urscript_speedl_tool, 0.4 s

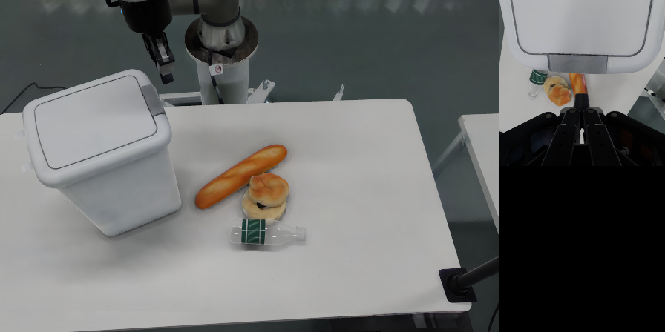R -148 590 517, 7 99 -15, -42 17 89, 1. Camera 965, 1 88 48, 100 -1 0

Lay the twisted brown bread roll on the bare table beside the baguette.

speedl(in_tool([-0.137, -0.043, 0.127, -0.09, 0.06, -1.09]), a=5)
rq_move(138)
